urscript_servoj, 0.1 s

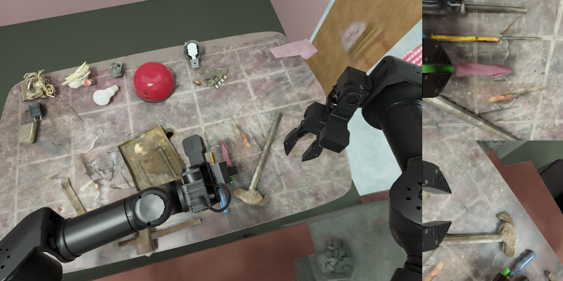R joints -95 -56 129 -37 -39 -76 94, 405 -450 119, -26 20 -95, 60 80 0, 42. L joints -68 2 -88 -83 143 3 64, 410 -246 59, 17 -39 -91, -1 -92 39, 10. Camera 275 -156 774, 33 -8 -94, -24 -97 0
servoj([-1.6659, -0.9761, 2.2543, -0.6474, -0.6883, -1.3347, 1.6468]) # right
rq_move(155) # right
servoj([-1.1896, 0.0362, -1.5309, -1.4567, 2.4928, 0.0531, 1.1249]) # left
rq_move(231) # left

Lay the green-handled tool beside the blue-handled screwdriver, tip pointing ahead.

rq_move(153) # right
servoj([-1.1764, 0.0298, -1.5450, -1.4336, 2.4826, 0.0551, 1.1012]) # left
rq_move(255) # left
